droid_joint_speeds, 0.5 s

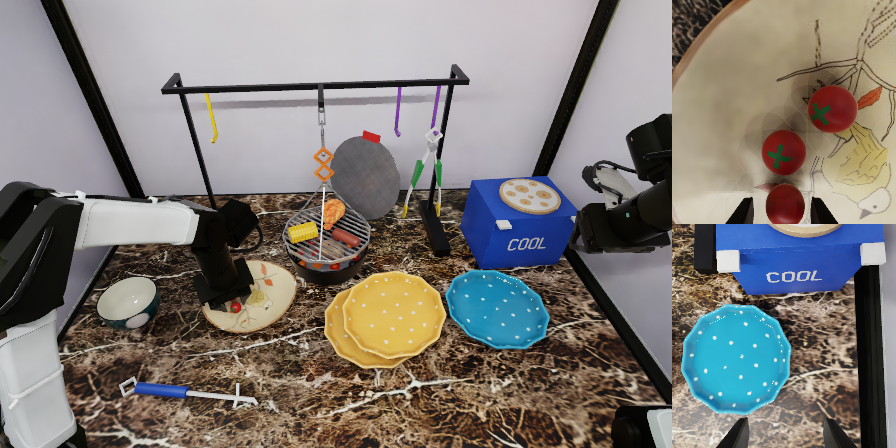R joints 1 64 69 -65 0 0, 268 -401 231, 49 0 -87, -1 -100 -1, 45. L joints -29 109 72 -46 -3 -55, 322 225 33, 12 0 -99, 43 -90 6, 34. Camera -173 13 659, 76 -1 -65, -2 -100 -2

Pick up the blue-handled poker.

[0.00, 0.00, 0.00, 0.00, 0.00, 0.00, 0.50, 0.00, 0.00, 0.01, 0.00, 0.00, 0.00, 0.63]
